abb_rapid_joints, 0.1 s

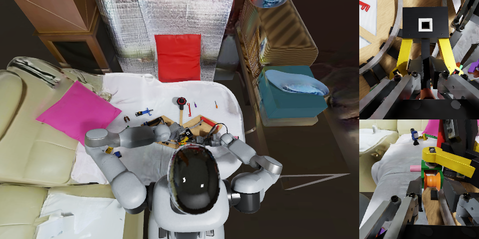R joints -33 50 -36 67 37 27 -52, 398 -12 124, 4 96 -27, 100 -3 2, 30. L joints -12 -50 78 -104 -77 34 -11, 442 8 154, 26 -43 -86, -86 -50 0, 12. Camera -80 34 1396, 47 -1 -88, -2 -100 -1
T_ROB_R: MoveAbsJ [-32.6,49.5,-35.5,67.4,36.8,26.6,-52.3], vmax, fine, tool0;
T_ROB_R: g_MoveTo 29.9;
T_ROB_L: MoveAbsJ [-11.6,-50.2,77.8,-104.3,-76.7,34.2,-11.3], vmax, fine, tool0;
T_ROB_L: g_MoveTo 12.0;

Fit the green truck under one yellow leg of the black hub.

T_ROB_R: MoveAbsJ [-32.6,48.9,-35.0,68.8,36.9,25.8,-52.2], vmax, fine, tool0;
T_ROB_R: g_MoveTo 0.1;
T_ROB_L: g_MoveTo 0.0;
